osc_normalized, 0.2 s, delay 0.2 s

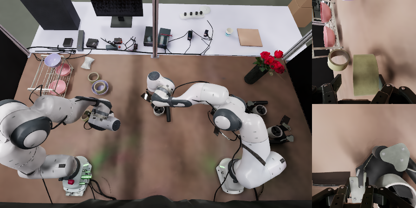R 500 13 57, -1 0 -100, -60 -80 1, 30. L 354 495 70, 34 75 -57, -24 -52 -82, 75. Camera 3 3 1182, 38 -1 -92, 1 -100 1

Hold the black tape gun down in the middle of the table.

[0.002, 0.001, 0.033, 0.000, 0.000, 0.000, -0.11, -0.025, -0.052, 0.053, -0.022, 0.006, -0.001, -0.71]
